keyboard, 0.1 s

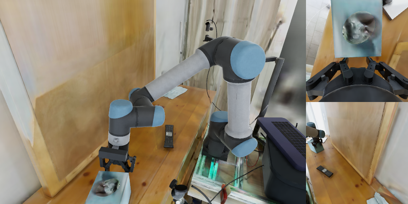R -141 609 515, -11 98 -13, -99 -10 13, 62. Camera 704, 0 49 87, 100 0 0

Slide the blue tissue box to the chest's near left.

> a1 s7
